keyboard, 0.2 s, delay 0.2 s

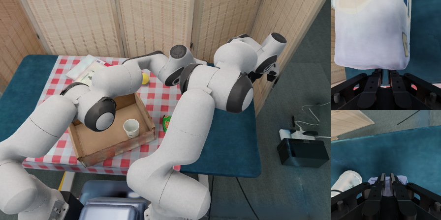R 400 953 831, -16 99 7, -26 3 -97, 10. L 158 964 890, 33 88 34, -24 43 -87, 10. Camera 1065, 0 81 58, 100 0 0

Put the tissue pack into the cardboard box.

R> d1 x1 L> r1
